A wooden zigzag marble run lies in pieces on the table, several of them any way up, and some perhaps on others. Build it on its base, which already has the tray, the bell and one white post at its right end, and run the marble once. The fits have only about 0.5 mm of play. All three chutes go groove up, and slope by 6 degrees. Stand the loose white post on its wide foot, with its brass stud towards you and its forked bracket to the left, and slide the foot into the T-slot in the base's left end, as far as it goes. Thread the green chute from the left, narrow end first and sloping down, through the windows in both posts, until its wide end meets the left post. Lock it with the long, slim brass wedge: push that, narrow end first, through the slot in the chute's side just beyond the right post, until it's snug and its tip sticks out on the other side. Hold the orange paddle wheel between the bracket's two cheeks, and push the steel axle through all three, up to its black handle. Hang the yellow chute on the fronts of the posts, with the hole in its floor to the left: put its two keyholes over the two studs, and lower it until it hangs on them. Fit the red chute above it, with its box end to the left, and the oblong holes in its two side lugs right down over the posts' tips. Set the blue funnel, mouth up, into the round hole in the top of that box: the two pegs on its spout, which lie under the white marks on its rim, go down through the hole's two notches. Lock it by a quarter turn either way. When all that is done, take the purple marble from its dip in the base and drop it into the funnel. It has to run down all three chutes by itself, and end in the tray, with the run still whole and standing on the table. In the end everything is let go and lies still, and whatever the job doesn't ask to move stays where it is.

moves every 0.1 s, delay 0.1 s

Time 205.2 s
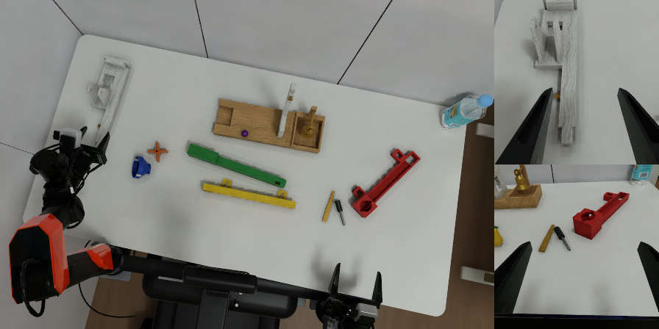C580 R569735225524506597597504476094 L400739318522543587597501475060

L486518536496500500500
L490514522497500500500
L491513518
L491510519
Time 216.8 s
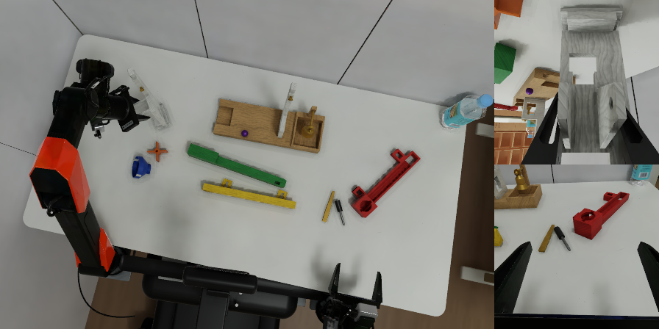C580 R569735225524506597597504476094 L434736329548586519465499594036

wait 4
L500501499499500501525
L499501500499500501525
L500502501499500500520
hold
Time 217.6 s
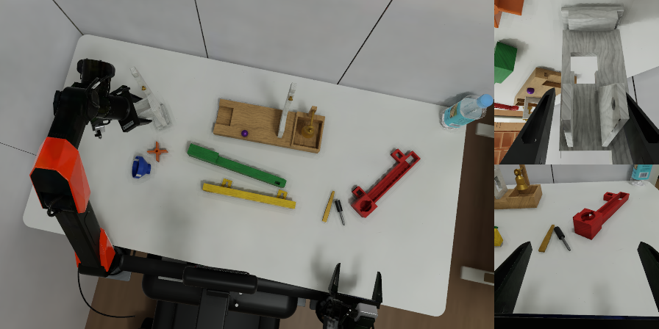C580 R569735225524506597597504476094 L435736329548586518466499594057

L499502500
hold
hold
L495494499
L491488497
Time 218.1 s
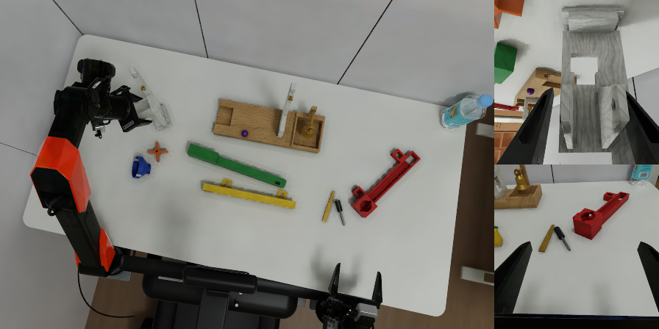C580 R569735225524506597597504476094 L435736328547586517466500594059

L487479497
L485474497
L486476498
L488482499
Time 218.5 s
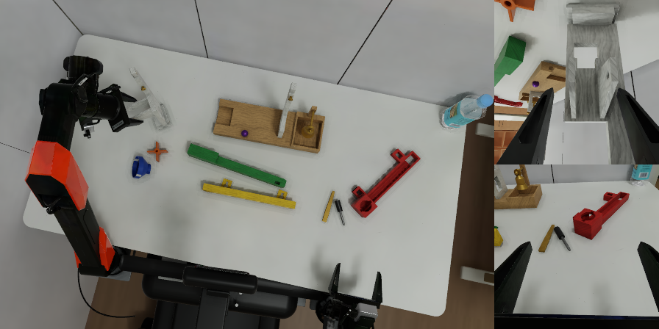C580 R569735225524506597597504476094 L430727326547586517466500594059

L493492500
L497498502
hold
hold
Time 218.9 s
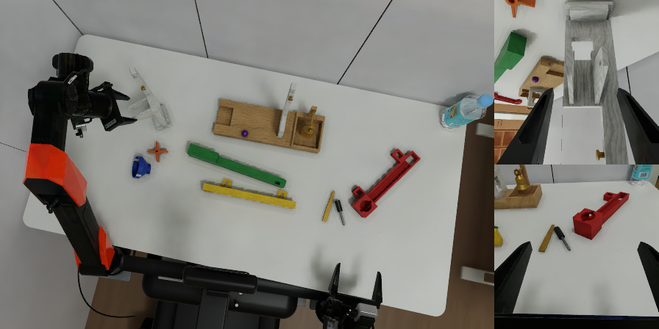C580 R569735225524506597597504476094 L428725326547586518466500594059

hold
hold
R498496506498497502500 L499500499503502503479
R496492513496494503500 L499499498505504506479
